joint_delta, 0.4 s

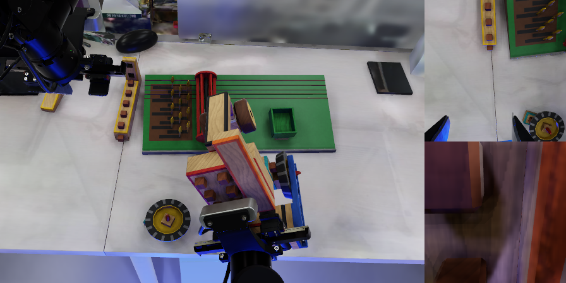R joints 67 86 28 56 65 -22, 269 -62 178, 100 6 -5, 7 -90 42, 31. L joints -14 105 121 -84 -2 -14, 395 215 247, 33 -5 -94, 0 -100 5, 48. Camera -1 -2 701, 57 1 -82, 8 -100 4

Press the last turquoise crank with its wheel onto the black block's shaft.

R471509438693425707469 L395501409531503467484
